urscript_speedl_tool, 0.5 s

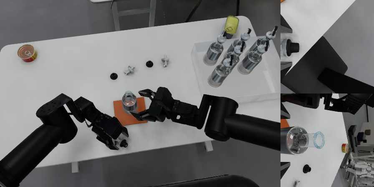R -15 780 272, -84 42 34, 38 0 92, 75. L -76 849 144, 49 79 -37, -59 0 -80, 52. Camera 879, 0 93 37, 100 0 0

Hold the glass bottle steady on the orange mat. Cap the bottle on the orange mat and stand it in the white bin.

speedl(in_tool([0.001, 0.001, 0.060, 0.00, 0.00, 0.00]), a=5) # right
rq_move(73) # right
speedl(in_tool([0.000, 0.001, 0.016, 0.00, 0.00, 0.00]), a=5) # left
rq_move(132) # left
